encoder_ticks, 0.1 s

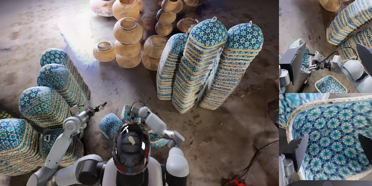R joints -18 80 -29 58 3 -30 -36, 568 108 189, 26 52 -81, 95 -28 13, 71. L joints 81 -29 -67 -134 -139 35 -48, 450 266 616, 77 -37 -53, 3 -80 60, 71. Camera -92 -34 1604, 55 3 -83, 5 -100 0
1848,2961,1713,2711,2077,1704,1636,71,2969,1714,1281,520,467,2443,1497,71

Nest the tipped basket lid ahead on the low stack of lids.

1856,2954,1705,2708,2081,1713,1604,71,2969,1714,1281,520,467,2442,1497,71
